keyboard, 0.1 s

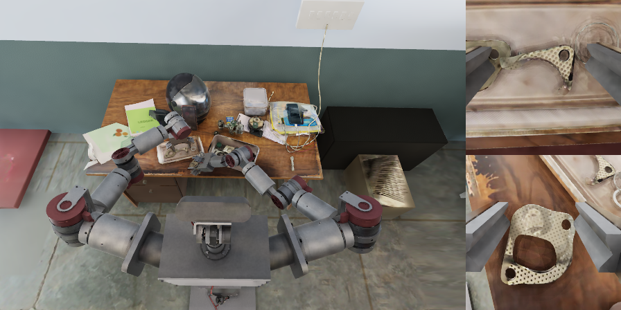R -194 1201 630, -59 74 34, 34 -15 93, 54. L -261 1216 733, -5 99 16, 96 0 27, 73. Camera 1234, 1 87 50, 100 -2 0

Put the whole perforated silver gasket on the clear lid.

R> d1 z8
